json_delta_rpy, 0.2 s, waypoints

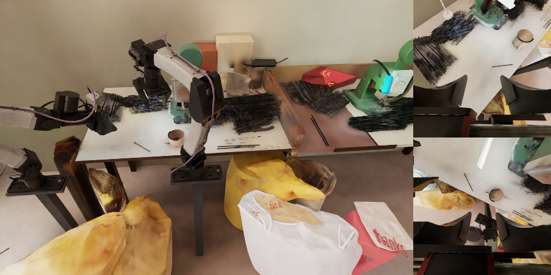R 184 -165 244, 35 17 -92, 45 -89 0, 63. L 212 52 137, 61 -66 -44, -73 -68 0, 87. Camera -640 -297 818, 73 -6 -68, -8 -100 0

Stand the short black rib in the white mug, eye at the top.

{"right": {"position": {"x": -5.8, "y": 47.8, "z": -35.5}, "rotation": {"roll": -1.5, "pitch": 2.4, "yaw": 3.2}, "grip": 0.53}, "left": {"position": {"x": 2.0, "y": 63.3, "z": 10.7}, "rotation": {"roll": 4.4, "pitch": 4.0, "yaw": 4.2}}}
